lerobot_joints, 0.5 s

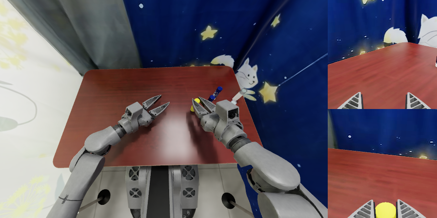R joints -97 -6 4 -136 -2 -45 21, 384 -181 111, 85 26 -46, 29 -96 -1, 24. L joints 80 10 11 -95 0 5 -34, 415 -23 63, 68 -69 -25, -72 -70 0, 50. Base. Camera 128 -35 563, 43 2 -90, -1 -100 -2
{"right_j1.pos": -96.9, "right_j2.pos": -5.7, "right_j3.pos": 4.5, "right_j4.pos": -136.0, "right_j5.pos": -2.2, "right_j6.pos": -45.4, "right_j7.pos": 21.2, "right_grip.pos": 20, "left_j1.pos": 79.9, "left_j2.pos": 10.3, "left_j3.pos": 10.6, "left_j4.pos": -95.2, "left_j5.pos": 0.3, "left_j6.pos": 5.3, "left_j7.pos": -34.2, "left_grip.pos": 42, "forward.pos": 0.0, "left.pos": 0.0, "turn_left.pos": 0.0}

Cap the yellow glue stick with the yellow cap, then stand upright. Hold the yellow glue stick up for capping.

{"right_j1.pos": -103.1, "right_j2.pos": -3.0, "right_j3.pos": 8.7, "right_j4.pos": -140.0, "right_j5.pos": -1.4, "right_j6.pos": -44.1, "right_j7.pos": 19.7, "right_grip.pos": 0, "left_j1.pos": 82.7, "left_j2.pos": 9.9, "left_j3.pos": 10.1, "left_j4.pos": -98.8, "left_j5.pos": 0.5, "left_j6.pos": 7.0, "left_j7.pos": -32.6, "left_grip.pos": 43, "forward.pos": 0.0, "left.pos": 0.0, "turn_left.pos": 0.0}
